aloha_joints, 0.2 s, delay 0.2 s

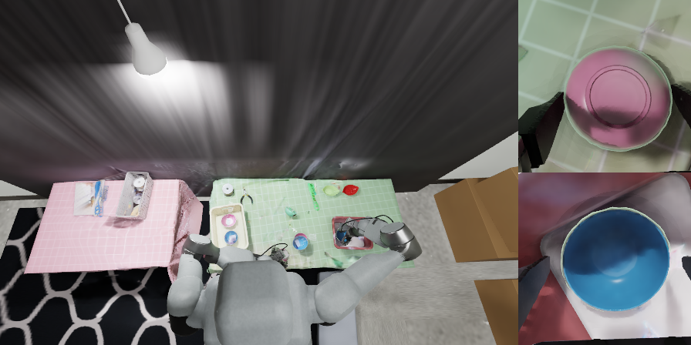R joints 12 30 -119 66 55 3 -22, 313 -509 39, 5 9 -99, 88 -47 1, 99. L joints 25 -79 86 -84 -71 22 -39, 209 -144 10, 23 -35 -91, -87 -50 -2, 80. Camera 64 -20 1560, 41 0 -91, -3 -100 -1
[0.434, -1.382, 1.494, -1.468, -1.237, 0.392, -0.686, 0.79, 0.211, 0.524, -2.085, 1.153, 0.967, 0.051, -0.382, 0.99]

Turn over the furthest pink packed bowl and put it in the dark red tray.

[0.442, -1.370, 1.480, -1.483, -1.228, 0.397, -0.685, 0.59, 0.426, 0.390, -2.135, 1.314, 0.867, -0.020, -0.453, 1.00]
